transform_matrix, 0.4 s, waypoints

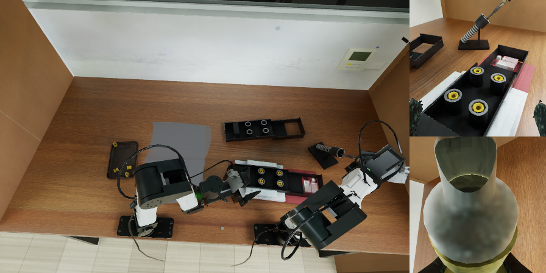R 235 -556 190, 51 -64 -57, -75 0 -67, 26. L 166 -129 126, 41 -90 -14, -91 -42 0, 94. Camera -145 38 925, 52 1 -85, 5 -100 2
right matrix: -0.426 -0.746 0.511 0.235 -0.766 -0.002 -0.642 -0.556 0.481 -0.665 -0.571 0.190; gripper: 0.026
left matrix: 0.060 -0.909 0.413 0.166 -0.125 -0.417 -0.900 -0.129 0.990 0.003 -0.138 0.126; gripper: 0.094

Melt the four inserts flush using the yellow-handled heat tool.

right matrix: -0.445 -0.744 0.499 0.268 -0.757 0.014 -0.654 -0.541 0.479 -0.668 -0.569 0.152; gripper: 0.000
left matrix: 0.061 -0.908 0.415 0.166 -0.125 -0.419 -0.899 -0.129 0.990 0.003 -0.139 0.126
